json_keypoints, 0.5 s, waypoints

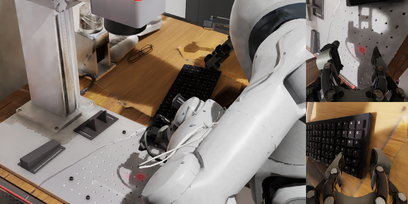R 221 -447 31, 65 44 -62, 5 -84 -54, 50. L 280 76 97, 49 -40 -77, -83 7 -56, 59. Camera 80 934 921, 19 -77 -61, -97 -24 0
{"right": {"points": [143.1, -500.5, 106.2, 219.0, -418.4, 50.4, 222.3, -476.6, 12.5]}, "left": {"points": [220.7, 124.2, 189.4, 247.0, 78.6, 74.7, 312.0, 73.4, 118.6]}}

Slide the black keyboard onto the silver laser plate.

{"right": {"points": [142.3, -490.1, 107.7, 217.9, -407.8, 51.6, 221.0, -466.4, 13.5]}, "left": {"points": [220.6, 124.2, 189.4, 246.6, 78.7, 74.4, 312.3, 73.4, 118.8]}}
